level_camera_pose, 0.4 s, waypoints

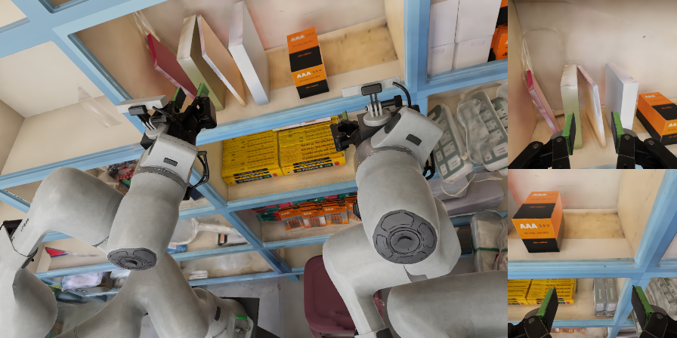R 32 568 468, 1 40 91, 100 -2 0, 87. L -289 453 511, 14 7 99, 99 -2 -14, 46. Camera 1006, -28 79 54, 94 33 0
R508642367501540591600498500087 L428613378514507599599498486046

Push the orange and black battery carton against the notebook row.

R483641384497522598600499504087 L388600367495534594600500506045
